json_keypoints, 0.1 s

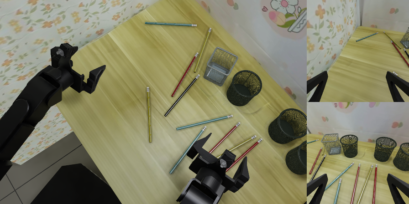R 559 -214 165, 94 3 -35, 2 -100 -3, 99. L 550 234 152, 92 2 -39, 2 -100 0, 99. Base. Camera 332 -157 908, 28 21 -94, 60 -80 0
{"right": {"points": [446.6, -217.0, 206.9, 557.9, -154.1, 166.7, 560.1, -273.1, 163.2]}, "left": {"points": [439.0, 231.6, 198.3, 550.6, 173.9, 151.7, 548.6, 293.2, 152.0]}, "base": [0.0, 0.0, 0.000]}

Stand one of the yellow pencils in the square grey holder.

{"right": {"points": [446.6, -217.0, 207.0, 557.9, -154.1, 166.9, 560.2, -273.1, 163.4]}, "left": {"points": [439.0, 231.6, 198.3, 550.6, 173.9, 151.7, 548.7, 293.2, 152.1]}, "base": [7.6, -6.1, 0.009]}
